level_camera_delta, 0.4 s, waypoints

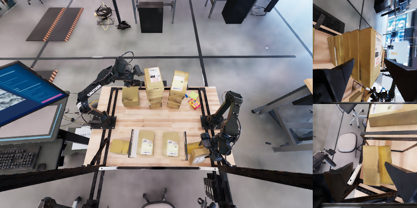R 309 839 47, -43 83 -37, -16 33 93, 79. L -114 668 527, 72 58 37, 58 -80 12, 72. Camera 1051, -1 90 43, 100 1 0

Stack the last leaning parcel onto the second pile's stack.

R483532481501499500499 L500500500499500499501
